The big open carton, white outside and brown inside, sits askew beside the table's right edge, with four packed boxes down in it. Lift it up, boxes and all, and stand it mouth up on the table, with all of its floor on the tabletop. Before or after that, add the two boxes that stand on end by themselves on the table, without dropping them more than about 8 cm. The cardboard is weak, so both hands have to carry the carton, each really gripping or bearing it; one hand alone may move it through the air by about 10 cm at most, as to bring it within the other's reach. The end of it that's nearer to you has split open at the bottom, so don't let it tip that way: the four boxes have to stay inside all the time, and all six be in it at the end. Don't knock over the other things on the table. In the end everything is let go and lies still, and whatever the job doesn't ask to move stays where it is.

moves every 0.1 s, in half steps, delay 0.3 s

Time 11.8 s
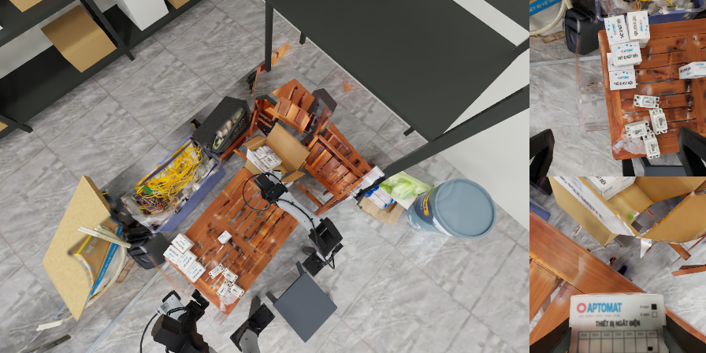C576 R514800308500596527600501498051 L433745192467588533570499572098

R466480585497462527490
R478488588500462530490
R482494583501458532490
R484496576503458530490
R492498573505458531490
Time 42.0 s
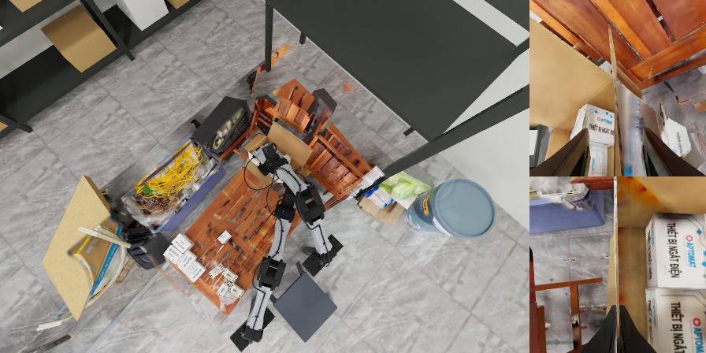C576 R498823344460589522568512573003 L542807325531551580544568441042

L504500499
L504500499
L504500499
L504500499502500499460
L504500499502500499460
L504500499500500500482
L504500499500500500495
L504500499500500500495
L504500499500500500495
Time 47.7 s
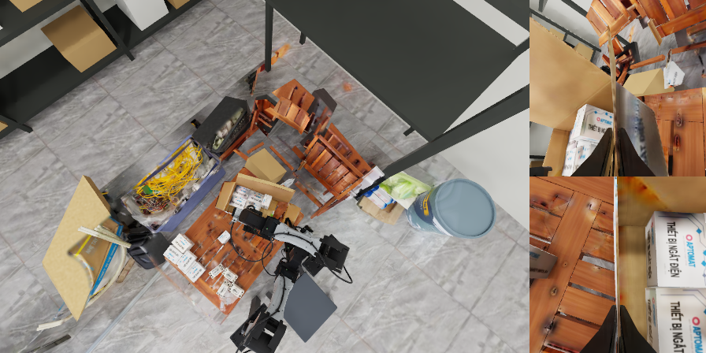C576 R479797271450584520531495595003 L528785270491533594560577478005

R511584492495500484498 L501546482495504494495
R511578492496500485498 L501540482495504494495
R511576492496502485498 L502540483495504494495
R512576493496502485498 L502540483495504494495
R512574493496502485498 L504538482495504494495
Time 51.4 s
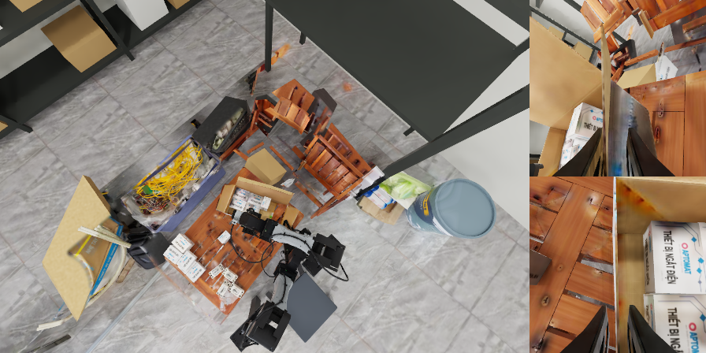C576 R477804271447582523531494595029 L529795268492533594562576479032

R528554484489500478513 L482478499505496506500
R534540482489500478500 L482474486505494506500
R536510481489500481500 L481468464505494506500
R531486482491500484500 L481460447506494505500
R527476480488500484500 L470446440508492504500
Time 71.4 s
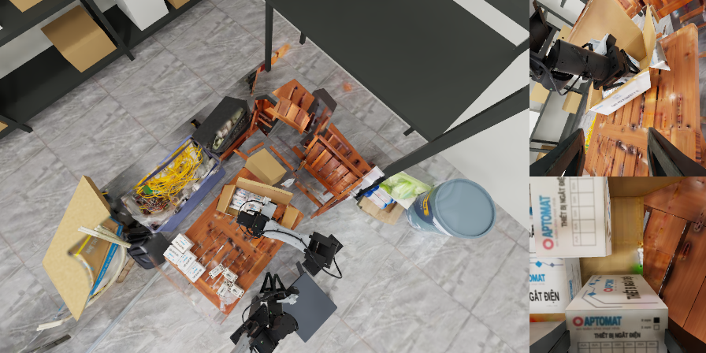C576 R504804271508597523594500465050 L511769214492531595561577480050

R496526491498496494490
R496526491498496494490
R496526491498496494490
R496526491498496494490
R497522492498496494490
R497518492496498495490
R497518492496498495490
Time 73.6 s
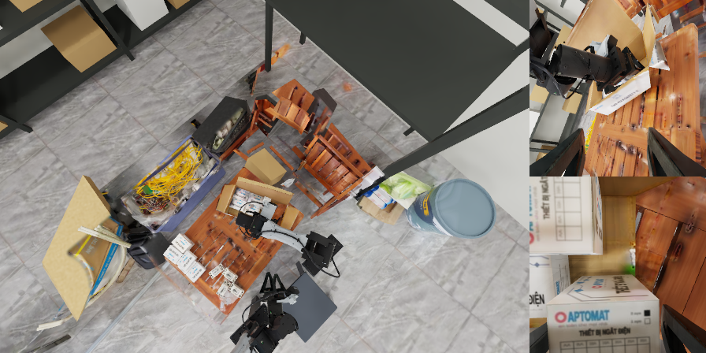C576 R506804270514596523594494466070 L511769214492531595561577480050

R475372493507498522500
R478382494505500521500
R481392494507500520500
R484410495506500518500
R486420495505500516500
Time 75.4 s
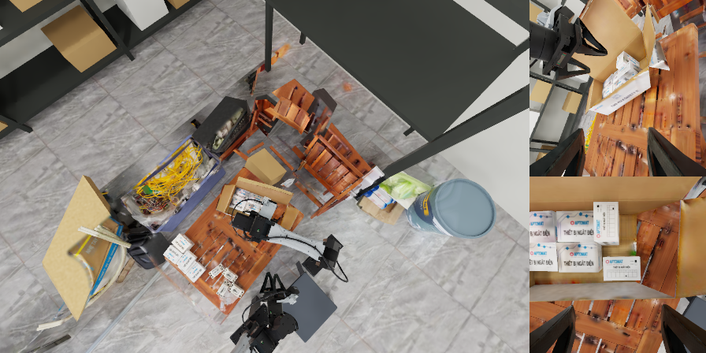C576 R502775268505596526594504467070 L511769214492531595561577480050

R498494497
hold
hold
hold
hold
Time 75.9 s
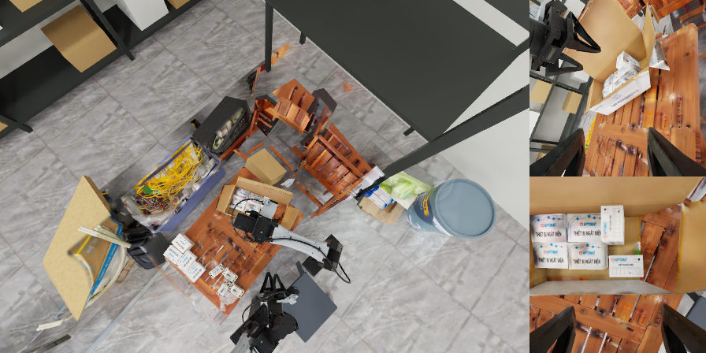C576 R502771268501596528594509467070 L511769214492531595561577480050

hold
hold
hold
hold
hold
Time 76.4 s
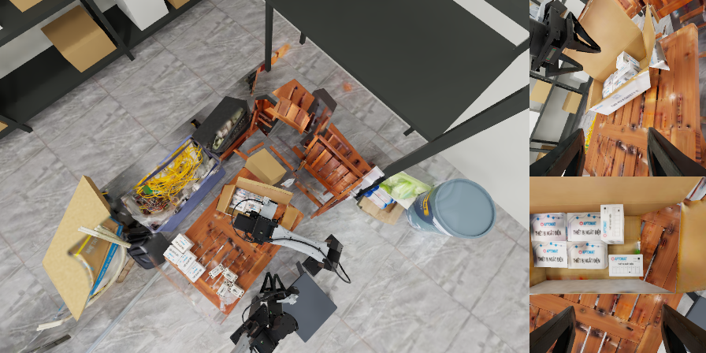C576 R502771268501596528594509467070 L511769214492531595561577480050

hold
hold
hold
hold
hold
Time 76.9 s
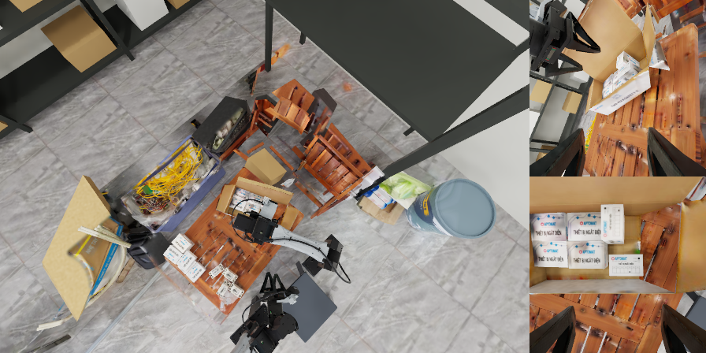C576 R502771268501596528594509467070 L511769214492531595561577480050

done
